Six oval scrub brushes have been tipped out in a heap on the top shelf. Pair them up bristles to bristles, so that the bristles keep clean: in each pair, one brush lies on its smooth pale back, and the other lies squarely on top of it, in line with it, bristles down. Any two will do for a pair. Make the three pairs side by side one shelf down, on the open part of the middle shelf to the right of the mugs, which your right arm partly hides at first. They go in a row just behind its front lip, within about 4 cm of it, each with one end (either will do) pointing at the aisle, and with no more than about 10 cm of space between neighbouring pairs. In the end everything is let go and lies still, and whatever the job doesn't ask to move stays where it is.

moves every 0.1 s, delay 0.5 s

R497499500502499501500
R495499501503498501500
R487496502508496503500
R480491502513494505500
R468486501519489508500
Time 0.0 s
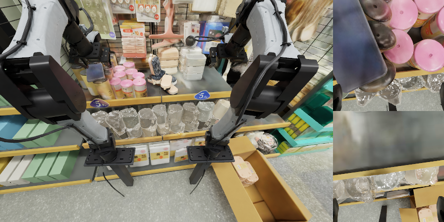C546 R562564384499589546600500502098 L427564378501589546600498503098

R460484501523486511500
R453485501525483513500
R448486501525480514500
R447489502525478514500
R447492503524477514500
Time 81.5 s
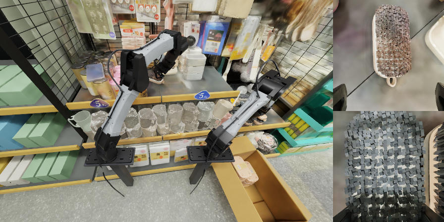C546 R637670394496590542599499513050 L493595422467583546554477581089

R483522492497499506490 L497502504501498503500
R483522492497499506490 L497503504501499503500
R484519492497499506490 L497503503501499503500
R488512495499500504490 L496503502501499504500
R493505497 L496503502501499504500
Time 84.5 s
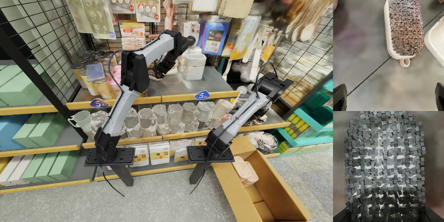C546 R632676392491591540599504513050 L493595422466582546553477581089

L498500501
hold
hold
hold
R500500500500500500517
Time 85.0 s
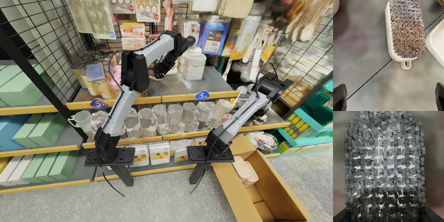C546 R632676392491591540599504513050 L492595422464581546553477582089

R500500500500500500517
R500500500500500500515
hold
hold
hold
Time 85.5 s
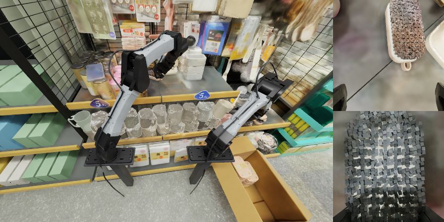C546 R632676392491591541599504513051 L492595422463581546553477582089

R506484502501500498500 L499501505501502502460
R511469505503500495500 L497502509502505505460
R512456502503500495500 L492502516504509511460
R513445499503500495500 L487499520505512516466
R514433495502501496500 L482491523506513519478
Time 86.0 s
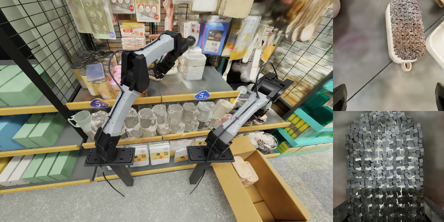C546 R632676393491591541599504513066 L492595422463581546553477582089

R513428491502502498500 L479483524507512521494
R521422493501508503500 L477482524506511522500
R531416498501513507500 L477485523505510522500
R539415506502518509500 L479493518503507517500
R539416509502521511500 L480499513501504513500
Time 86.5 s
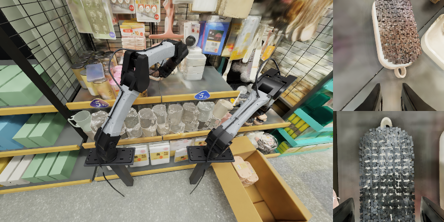C546 R632664392490591541599505513066 L492603430460574555563479575016

R526424510503525512530 L485500507500502508500
R512438510503527514530 L489505503499502504500
R490450507503529518514 L492507500498502502500
R481447508504530518500 L493508499496501501500
R468440508506530517500 L495508495495501500500
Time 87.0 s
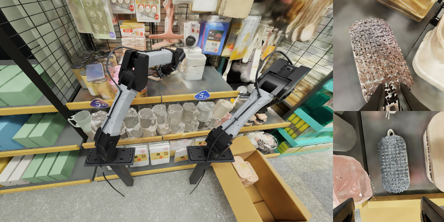C546 R637635390480591537597523497066 L487605440452559565574487566016

R457433508508530516500 L496508491495501500500
R447436510509527517500 L499508484495501500500
R442442511510525519500 L503509478495501499500
R439448509510523521500 L507509475496501498500
R437450508510522523500 L510509473496501497500
